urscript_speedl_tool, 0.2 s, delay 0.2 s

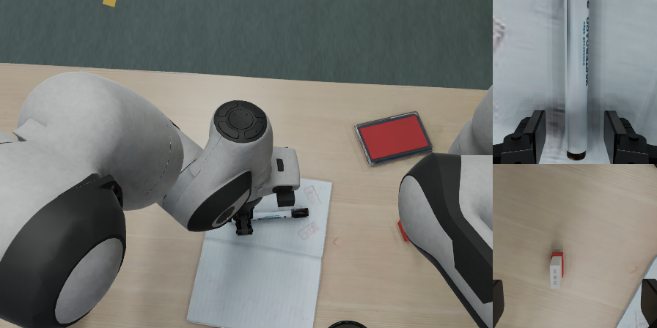R 274 793 307, 0 100 0, -97 0 -25, 85. L -8 1008 391, 0 100 0, 9 0 -100, 38. Camera 1037, 0 90 44, 100 0 0

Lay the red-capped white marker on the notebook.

speedl(in_tool([0.000, 0.000, 0.000, 0.00, 0.00, 0.00]), a=5) # right
rq_move(0) # right
speedl(in_tool([-0.129, -0.077, -0.077, 0.00, -0.01, -0.23]), a=5) # left
rq_move(140) # left
